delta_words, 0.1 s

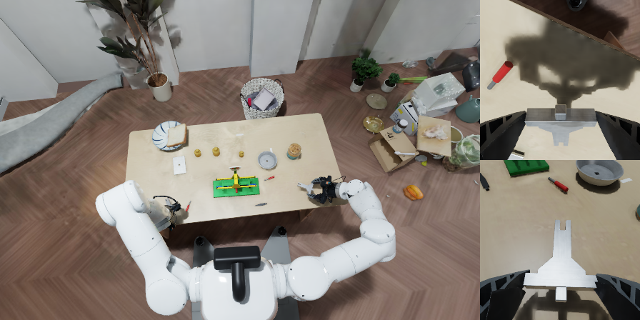R 377 1233 436, -62 72 32, 39 -7 92, 65. L -351 1238 328, -7 92 39, -87 14 -47, 65. Camera 1289, 0 90 44, 100 0 0

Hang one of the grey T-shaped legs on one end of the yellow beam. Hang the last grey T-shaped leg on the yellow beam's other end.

R left 33 up 13 away 5 tipaway 2 ccw 6 tipright 1 close 41 L right 1 up 10 away 13 tipnear 2 ccw 4 tipright 4 close 41
